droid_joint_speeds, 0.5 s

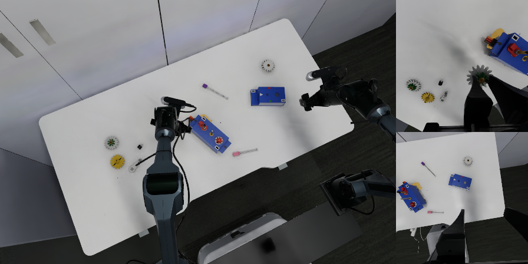R joints -8 80 -48 0 42 0, 301 -344 277, 31 -5 -95, -12 -99 2, 84. L joints -22 137 -102 -1 54 18, 442 119 120, 5 -7 -100, -62 -78 3, 28. Camera 132 192 1229, 23 -13 -96, -43 -90 2

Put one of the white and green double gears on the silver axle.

[0.00, 0.00, 0.00, 0.00, 0.00, 0.00, 0.15, -0.34, -0.09, 0.01, 0.14, 0.05, -0.83, 0.88]
